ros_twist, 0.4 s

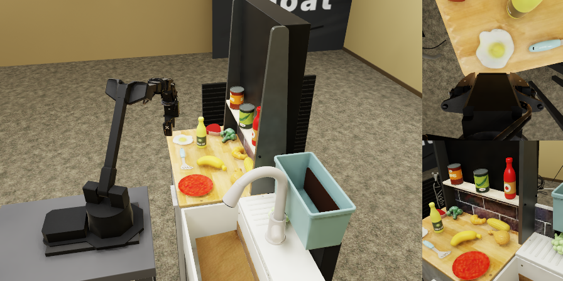R 178 392 46, 0 1 -100, -22 -97 -1, 56. Camera 126 -692 661, 15 84 -53, 98 -18 -1

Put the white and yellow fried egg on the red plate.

twist: {linear: {x: 0.010, y: -0.002, z: -0.058}, angular: {x: 0.01, y: 0.00, z: 0.00}}
gripper: {position: 0.056}
